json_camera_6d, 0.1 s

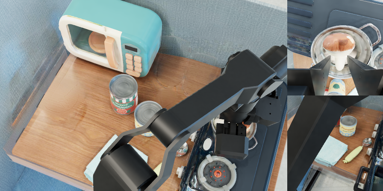R 181 57 845, 4 36 93, -14 92 -36, 33. Camera 850, 0 -48 -88
{"arm": {"position": [0.181, 0.057, 0.845], "rotation": [0.990, 0.115, -0.082, -0.137, 0.924, -0.357], "gripper": 0.033}}

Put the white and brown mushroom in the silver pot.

{"arm": {"position": [0.181, 0.057, 0.845], "rotation": [0.990, 0.116, -0.082, -0.138, 0.924, -0.358], "gripper": 0.031}}
